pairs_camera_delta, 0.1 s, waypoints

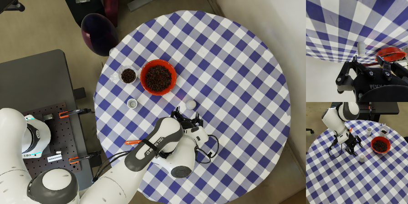R 149 37 1238, 17 -57 80, -95 -30 -1, 75. Camera 1332, 0 -6 -100

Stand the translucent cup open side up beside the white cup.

position x=+16 y=+4 z=+6 rotation rx=+1.4 ry=+1.8 rz=-3.8 grip=+1
